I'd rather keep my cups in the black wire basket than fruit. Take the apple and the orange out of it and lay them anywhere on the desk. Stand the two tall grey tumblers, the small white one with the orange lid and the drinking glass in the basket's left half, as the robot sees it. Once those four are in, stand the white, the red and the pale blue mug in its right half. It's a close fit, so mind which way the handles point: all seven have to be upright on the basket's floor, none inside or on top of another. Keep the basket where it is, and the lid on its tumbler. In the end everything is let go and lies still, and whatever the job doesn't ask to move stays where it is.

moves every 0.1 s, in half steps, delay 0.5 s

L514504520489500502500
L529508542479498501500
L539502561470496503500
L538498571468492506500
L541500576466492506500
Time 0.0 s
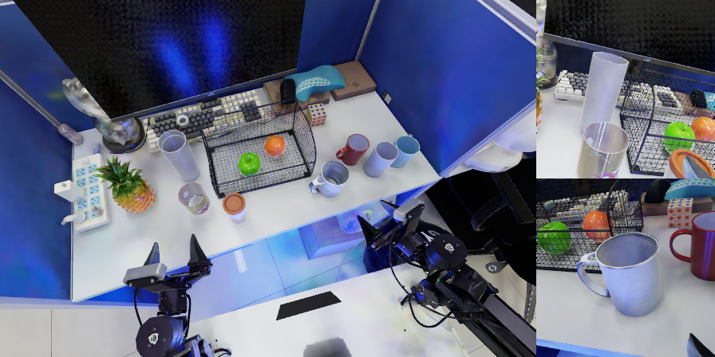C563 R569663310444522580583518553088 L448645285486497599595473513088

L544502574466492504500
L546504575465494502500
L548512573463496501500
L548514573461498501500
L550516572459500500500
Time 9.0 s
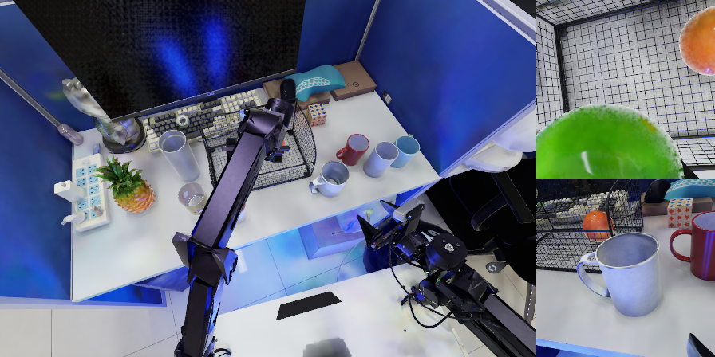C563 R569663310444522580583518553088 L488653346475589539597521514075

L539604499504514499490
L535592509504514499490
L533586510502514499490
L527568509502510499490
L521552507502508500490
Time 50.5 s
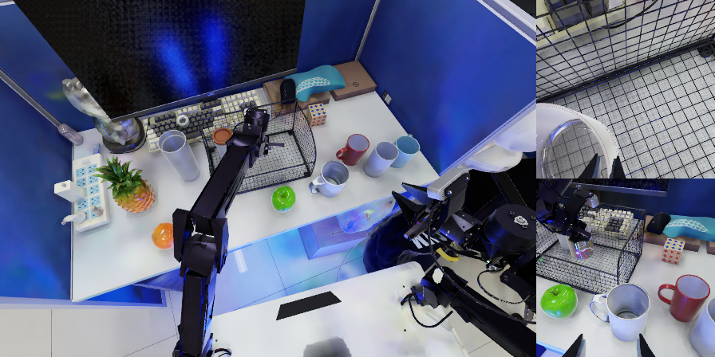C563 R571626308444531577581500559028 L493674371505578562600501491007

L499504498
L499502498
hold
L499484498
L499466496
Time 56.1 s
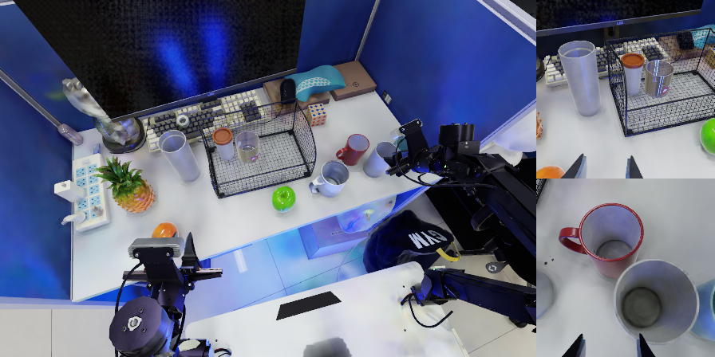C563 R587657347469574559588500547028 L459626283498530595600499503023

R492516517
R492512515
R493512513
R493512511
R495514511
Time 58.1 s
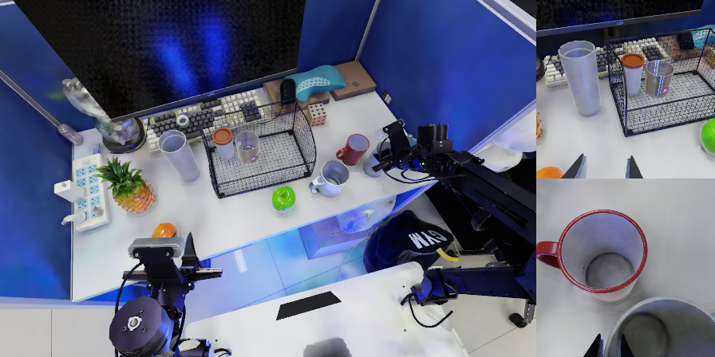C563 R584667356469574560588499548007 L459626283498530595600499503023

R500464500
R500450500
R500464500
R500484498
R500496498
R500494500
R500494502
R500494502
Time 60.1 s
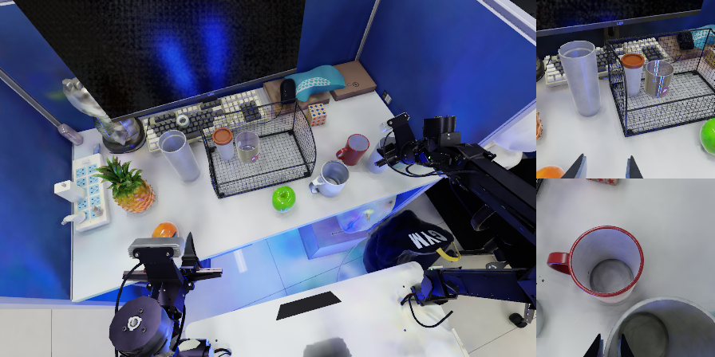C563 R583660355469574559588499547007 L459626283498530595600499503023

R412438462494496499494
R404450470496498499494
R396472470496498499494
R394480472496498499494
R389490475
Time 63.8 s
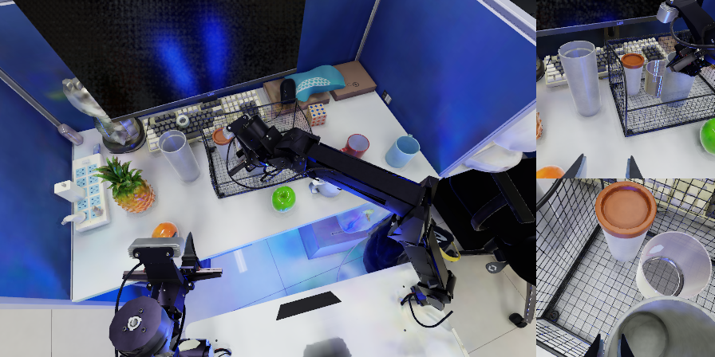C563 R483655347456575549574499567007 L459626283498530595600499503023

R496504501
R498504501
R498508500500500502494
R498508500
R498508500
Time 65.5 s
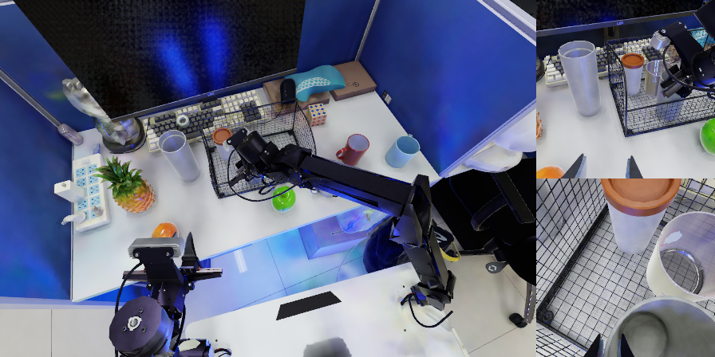C563 R481665346454574549573499569008 L459626283498530595600499503023

R502482499
R503462497
R508448492
R516446483
R515462487
R507476496
R504492499
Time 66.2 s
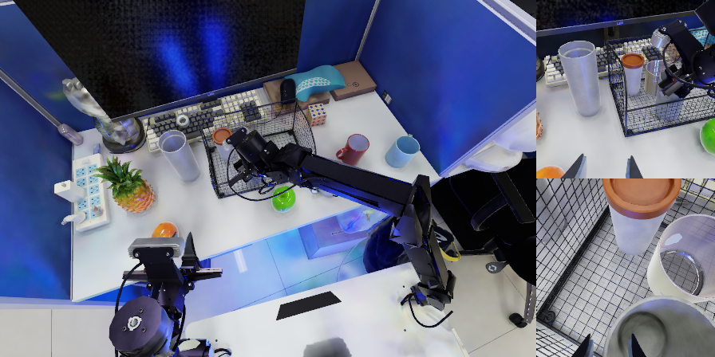C563 R481663346454574549573499569019 L459626283498530595600499503023

R504496499
R504496501
R504496501
R504496501
R502496500
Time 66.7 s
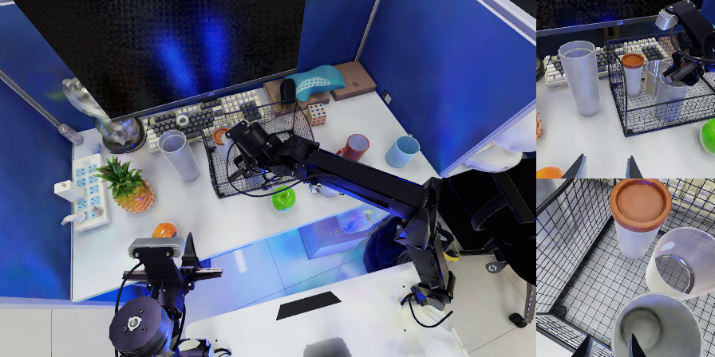C563 R482655344454574549572499569019 L459626283498530595600499503023

R502496500
hold
hold
hold
hold
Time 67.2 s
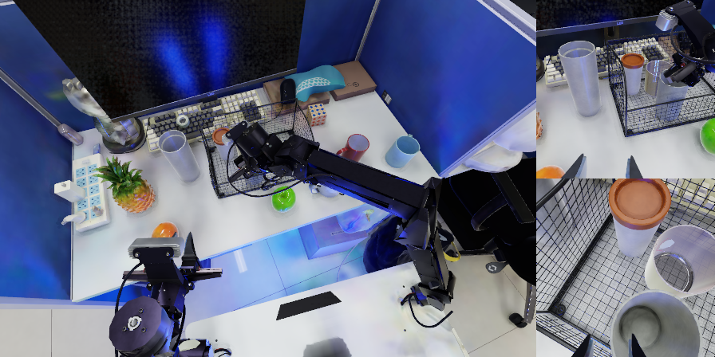C563 R483655344454574549572499569019 L459626283498530595600499503023

hold
R530494495501506502500 L493506529492500500500
R561486488503514503500 L485512560485498501500
R588474486508524508500 L480518590480500499500
R600470487512530511500 L477516603479500501500
R609474485512532511500 L477514612479500501500
R611476486512532511500 L477512612479500501500
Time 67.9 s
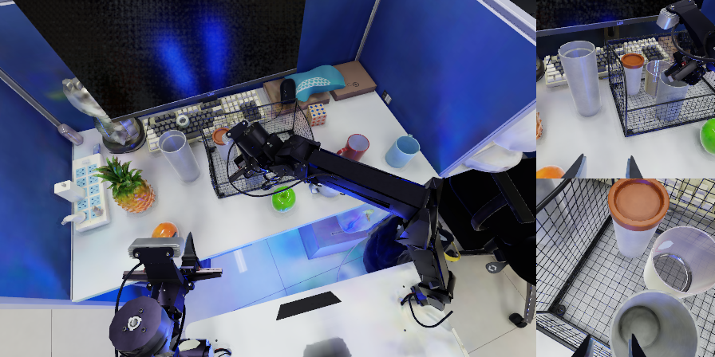C563 R484655343455574549572498569019 L459626284498531595600499503023

R612478486510532511500 L475514611478500499500
R612478486510532509500 L473516611476500498500
R613480484511532507500 L474520607476500498500
R613482482511532507500 L474522605473498500500
R615482483511532505500 L477522593473498500500
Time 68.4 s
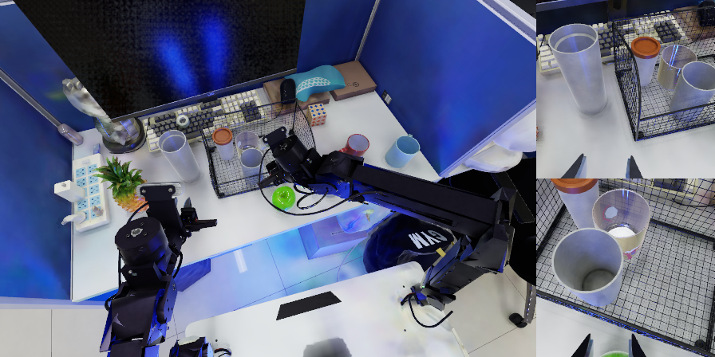C563 R507650338462570561584497555019 L453632307496550587600499505023

R618484481511532505500 L478520583475498500500
R620486480510534502505 L483518562480498499500
R620488480510534500505 L485516546484498500500
R620488480511532498500 L491510518490500500500
R620488480511532498500 L496504501
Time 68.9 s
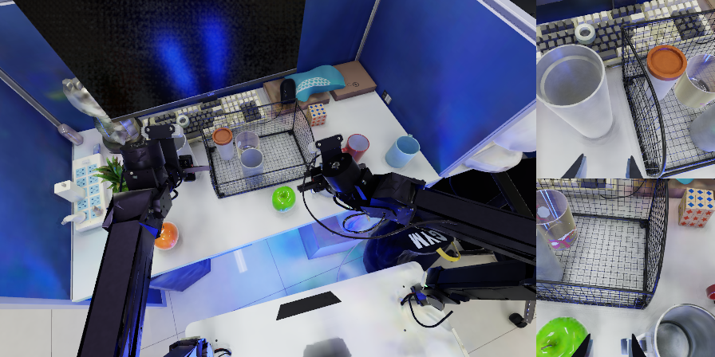C563 R534644332474562574594499534019 L447636335497565576600499506023

R621486478509532498500 L498500493
R621488478509532496500 L499498496
R623488477509532496500 L499500496
R623488477510532494500 L499500494
R621486476508532494500 L499498496
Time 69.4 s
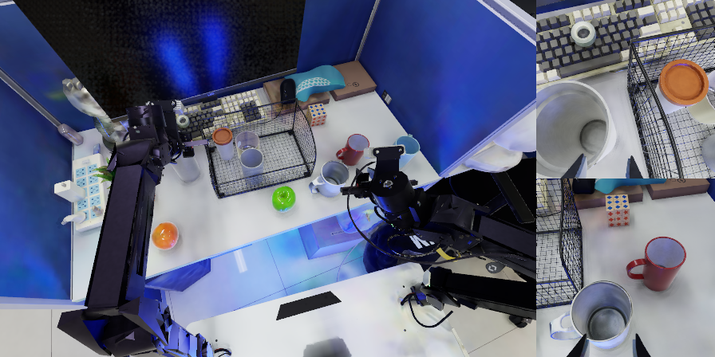C563 R562639327491553584599500510023 L444640348497574567600499506023

R619488476508530492500
R619486476508530492500
R615486477506528491500
R609486477506524491500
R604484480506522491500
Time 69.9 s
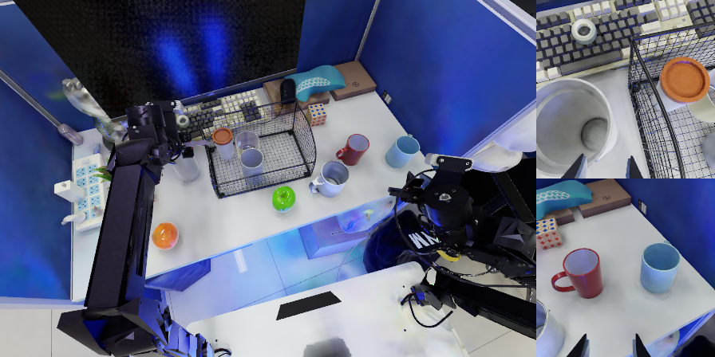C563 R588634322510545589599502488023 L444640348497574567600499506023

R592482485506516491500
R582482491506512491500
R560484498506504493500
R545486503503502495500
R521492507
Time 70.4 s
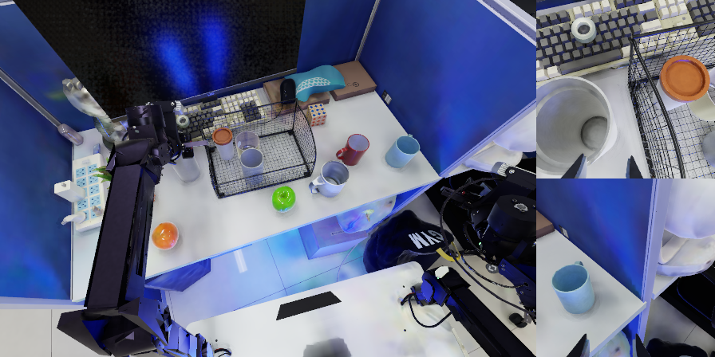C563 R621629313540536584590502457023 L444640347497575566600499506023

R506498508
R500498508
R500498508
R501498506
R502498507
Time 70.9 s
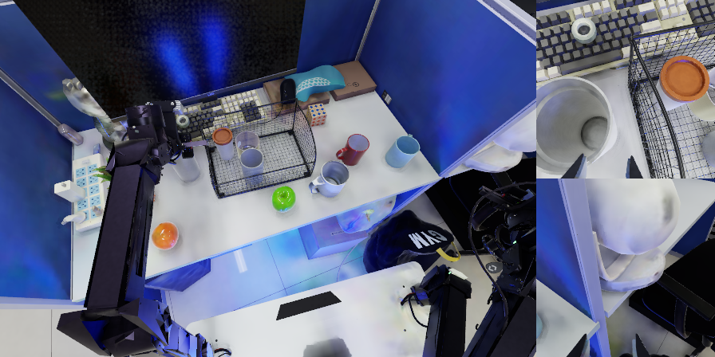C563 R639626309553531579583500444023 L444640347497575567600499506023

R501498506
hold
hold
hold
hold
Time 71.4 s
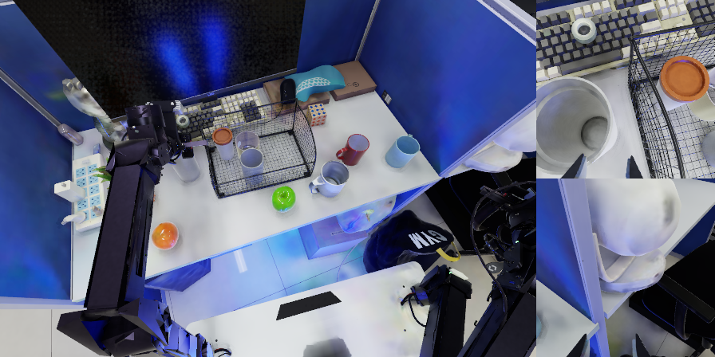C563 R639626310552531579584500445023 L444640347497575567600499506023

L498516516
L495530528
L495532530
L496530526
L498524524
L498524524
L499520520
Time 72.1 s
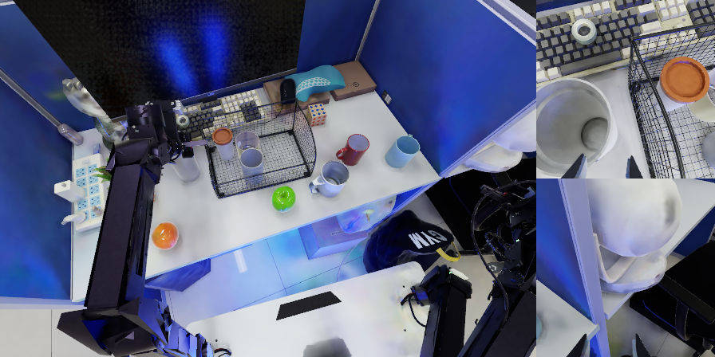C563 R640626310552531580584500445023 L443640348497574567600499506023

L500516516
L501514515
L501514515
L500516516
L501514515
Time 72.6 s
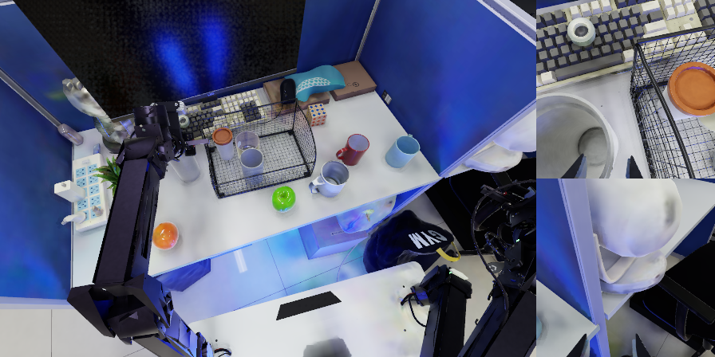C563 R640626310552531580584500445023 L443646353497575566600499506023

L502510511
L502506507
L501506504
L501506504
L501506504
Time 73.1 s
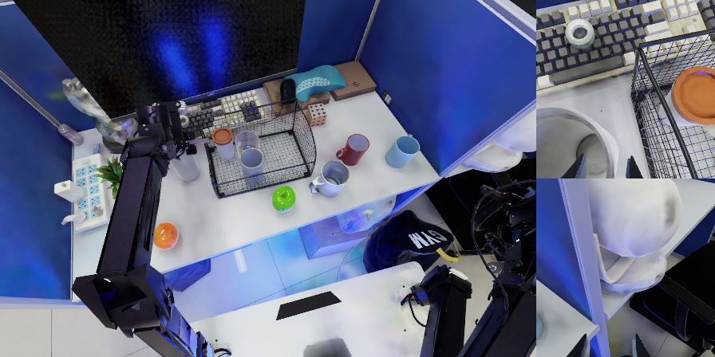C563 R639626310552531580584500445023 L442649355497575566600499506023

L501506502
L501506502
L501504502
L500504500
hold
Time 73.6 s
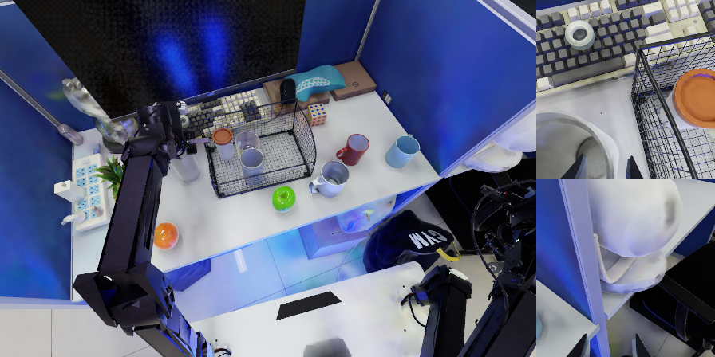C563 R639626310552531580584500445023 L442649356497574567600499506023

hold
L500500500500500502477
L500500500500500502477
L500500500500498500489
L502500500500500500492
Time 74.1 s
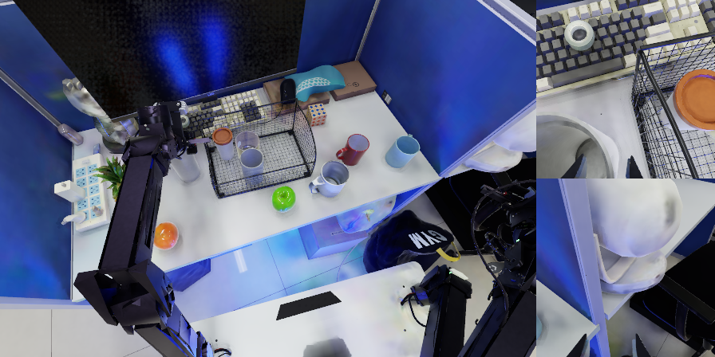C563 R639626310552531580584500445023 L442650357497574567600499506023

L502500500500500500492
L502500500500500500492
L500490498
L500480498
L500464498
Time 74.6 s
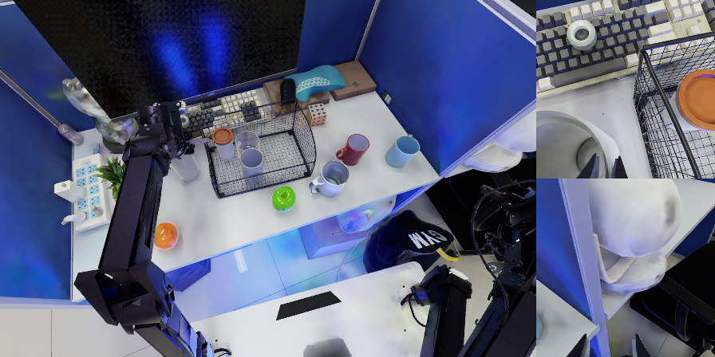C563 R639626310552531580584500445023 L442650357496574567600500507009

L500448502
L499454506506500501493
L499472506506500501492
L499488504
L501486506
L501484506506500501492
L499486506
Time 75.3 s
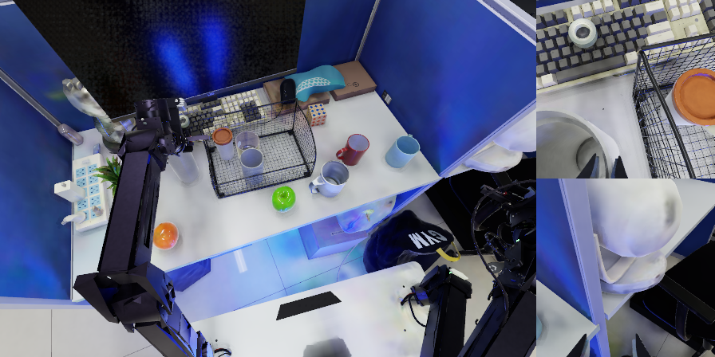C563 R639626310552531580584500445023 L442646356496576565600499507009

L499488506
L499490504
L500492502
hold
hold
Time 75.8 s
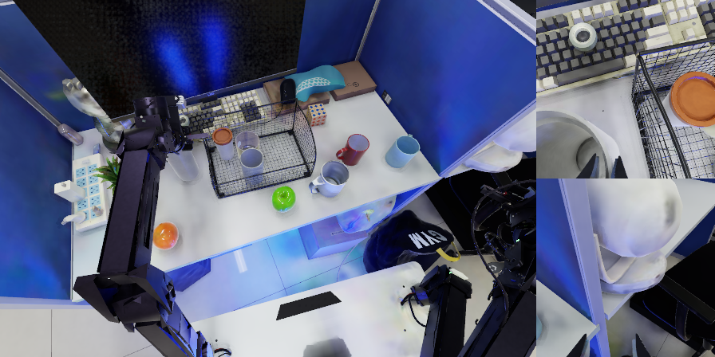C563 R639626310552531580584500445023 L442645356496576565600499507009

hold
L503468488
L508438475502502500492
L514404460504504499493
L516392452504504499492
L515392448502504500493
L515396446500506500493
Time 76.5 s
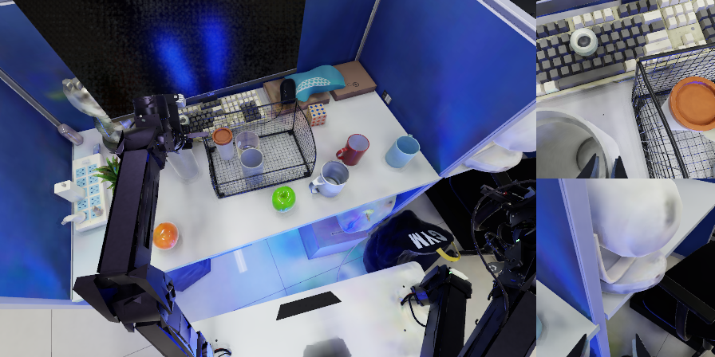C563 R639626310552531580584500445023 L442643356496575566600499507009

L525402447500506500493
L535408449502506500492
L566436467504508499492
L587460480506506499492
L605492509504506499492
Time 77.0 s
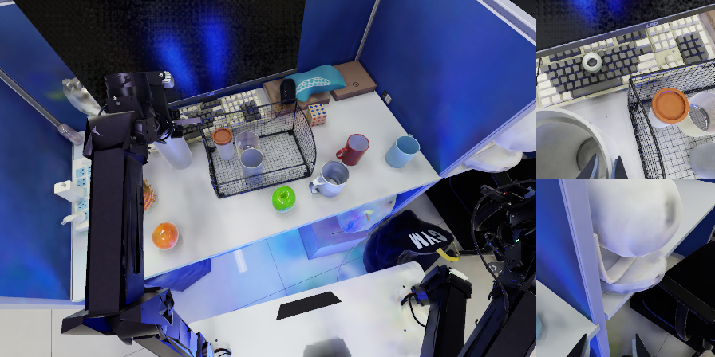C563 R639626310552531580584500445023 L444618348496570571600500506009

L608506529504504499493
L588532546500500500493
L569554554496498501493
L540570547491498502493
L519574540491498502493
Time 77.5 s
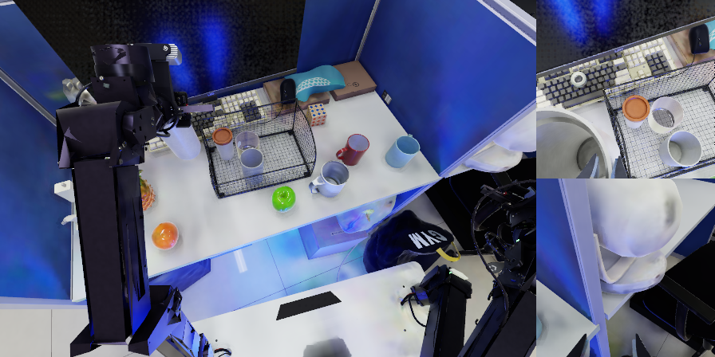C563 R639626310552531580584500445023 L459598341501565576600500499009

L505566530491498502493
L501554523493498502493
L499532514
L496516509
L496506507
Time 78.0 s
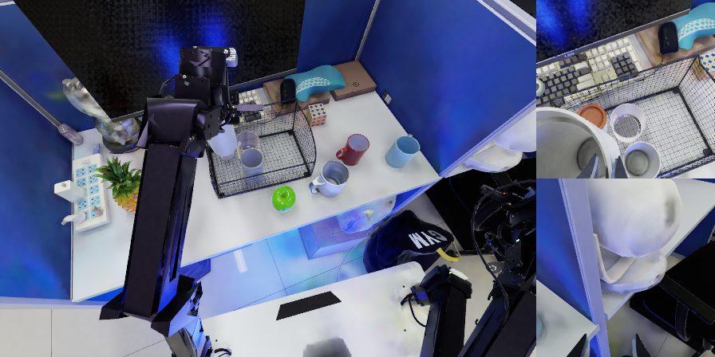C563 R639626310552531580584500445023 L478607349505566575600499495008

L497508505
L497508503
L497508503
L495508503
L497506503
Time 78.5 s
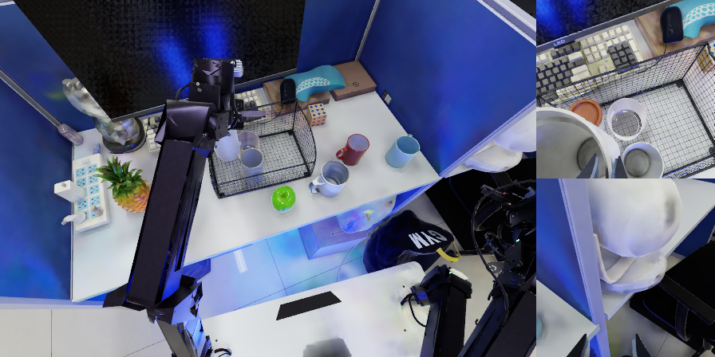C563 R639626310552531580584500445023 L479614352504569572600499495008

L498504501
hold
hold
hold
L497518503498498500493
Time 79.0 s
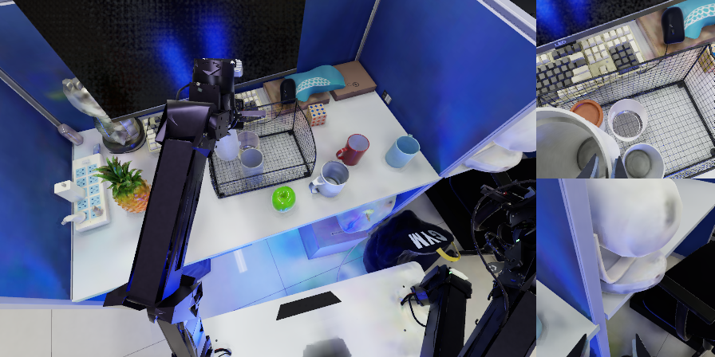C563 R639626310552531580584500445023 L479615352504569572600500495008

L496538507496498501493
L498550508
L498548508498500500493
L501542506500502498493
L501540504500502498493
L503542503
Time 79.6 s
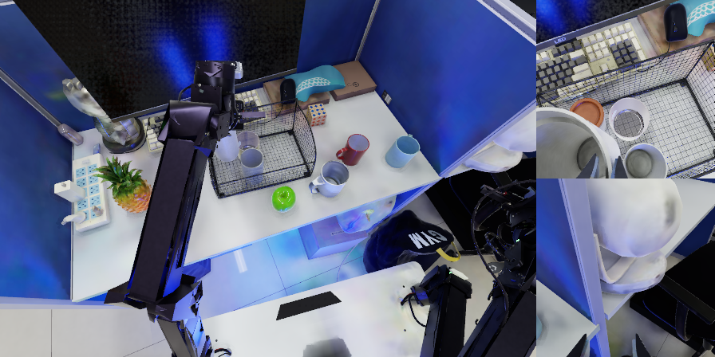C563 R639626310552531580584500445023 L479618353503570571600500496008

L506542501500504498493
L506536501
L503530503500502498493
L503520503
L504516501
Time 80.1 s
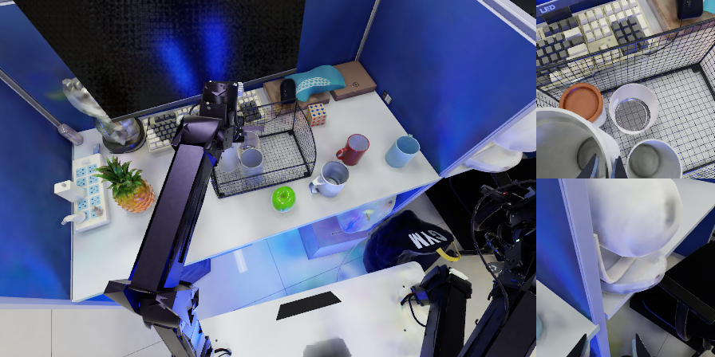C563 R639626310552531580584500445023 L478633354502573568600500497008

L502514499
L502510499500504500493
L502506500
L502504500
L502508499
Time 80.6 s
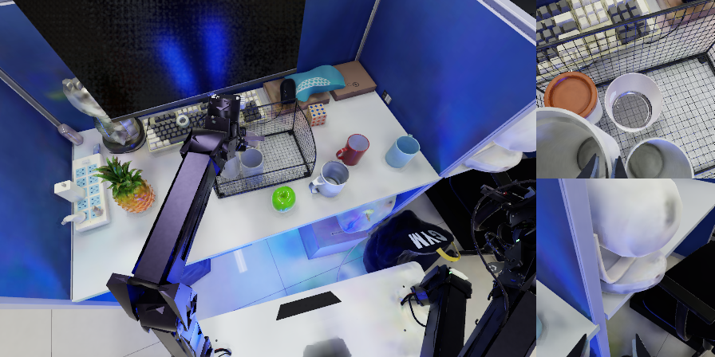C563 R639626310552531580584500445023 L478642354502574567600500496008

L504510499
L504508499
hold
L504498499
L502498499
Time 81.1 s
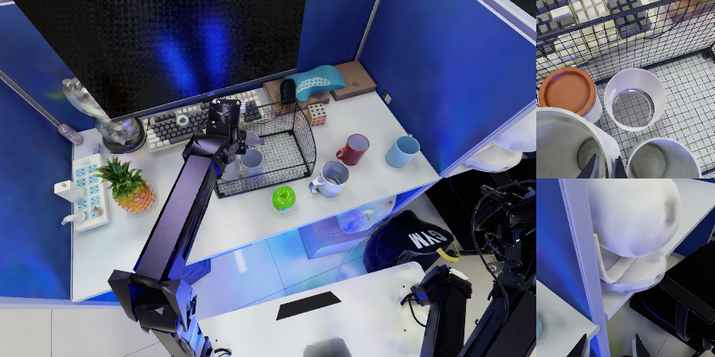C563 R639626310552531580584500445023 L478646354502574567600501496008

L503496497
L503496497
L503498497
L503498497
hold
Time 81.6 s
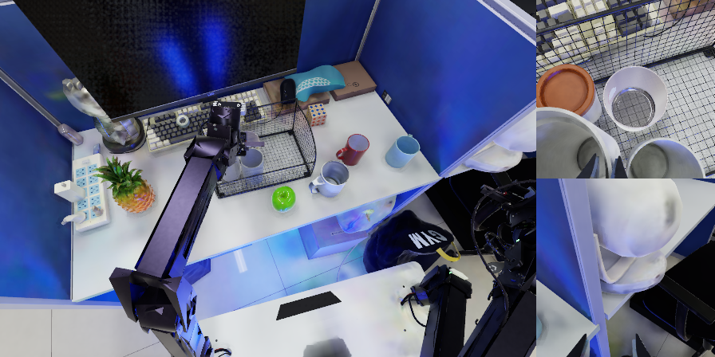C563 R639626310552531580584500445023 L478648355502574567600501496008

hold
L500498500500500500514
L500500500500500500512
L500500500500500500509
L500508498
L500510498
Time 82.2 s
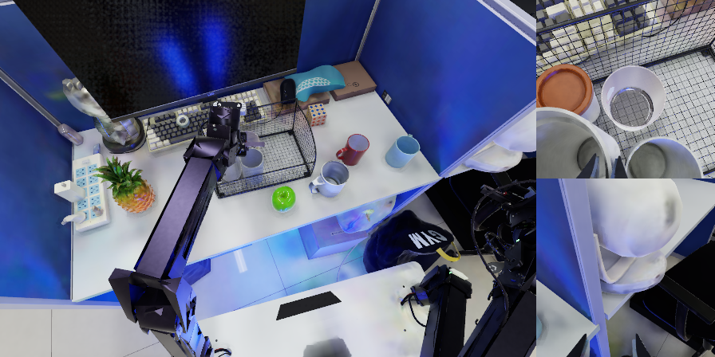C563 R639626310552531580584500445023 L478648354503574567600500495008

L499510498
L499490496
L499472496
L498456489
L498454481
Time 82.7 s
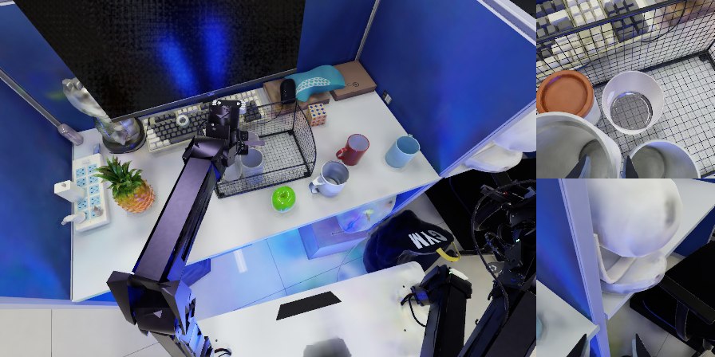C563 R639626310552531580584500445023 L478646355504573568600500494019

L498474483
L498488489
L499500496
hold
hold
L527498490
